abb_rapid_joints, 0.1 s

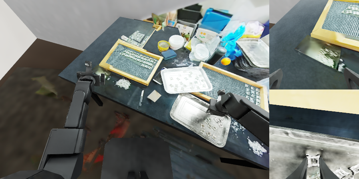R joints -2 50 28 -90 -64 -39 65, 402 -421 14, 0 0 -100, -40 -92 0, 19. L joints 6 -9 0 86 1 -1 -34, 613 273 97, 85 8 -52, 1 -99 -14, 99. Torso joints 34. Base. Camera 220 24 602, 49 0 -87, 0 -100 0
T_ROB_R: MoveAbsJ [-2.0,49.9,27.6,-89.7,-63.6,-39.1,65.1], vmax, fine, tool0;
T_ROB_R: g_MoveTo 18.6;
T_ROB_L: MoveAbsJ [6.4,-9.1,0.1,86.3,1.0,-0.8,-34.5], vmax, fine, tool0;
T_ROB_L: g_MoveTo 98.9;
Set_torso [33.8];
Set_base [0.0,0.0,0.0];

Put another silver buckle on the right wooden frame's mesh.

T_ROB_R: MoveAbsJ [-1.9,50.1,27.6,-91.1,-63.6,-40.1,66.8], vmax, fine, tool0;
T_ROB_R: g_MoveTo 8.2;
T_ROB_L: g_MoveTo 98.8;
